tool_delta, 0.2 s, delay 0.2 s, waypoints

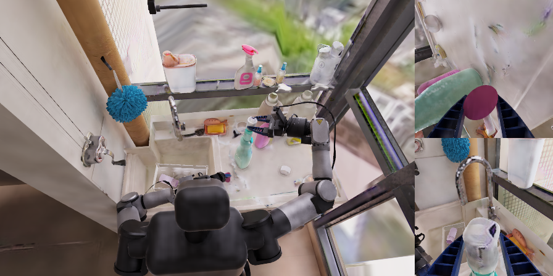R 198 912 637, -91 26 31, 34 5 94, 46. L 96 1209 494, 69 57 44, -58 81 -13, 36. Camera 1265, -1 85 52, 100 1 0

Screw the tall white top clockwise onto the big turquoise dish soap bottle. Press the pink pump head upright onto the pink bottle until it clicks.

R501500500500501500478 L515494514501508555482
